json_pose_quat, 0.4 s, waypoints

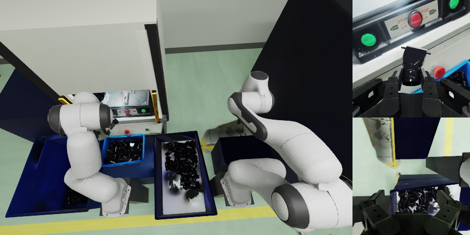R 324 -387 295, -4 0 -100, -100 2 4, 85. L 480 482 11, 46 -26 -85, -49 -87 0, 29. Camera -121 -18 1128, 49 -1 -87, -7 -100 -2
{"right": {"position": [0.324, -0.387, 0.295], "rotation": [0.014, 0.699, -0.715, -0.011], "gripper": 0.085}, "left": {"position": [0.480, 0.482, 0.011], "rotation": [0.071, 0.930, -0.242, 0.267], "gripper": 0.029}}

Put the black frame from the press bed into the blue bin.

{"left": {"position": [0.328, 0.477, -0.052], "rotation": [0.053, 0.936, -0.308, 0.162], "gripper": 0.000}}
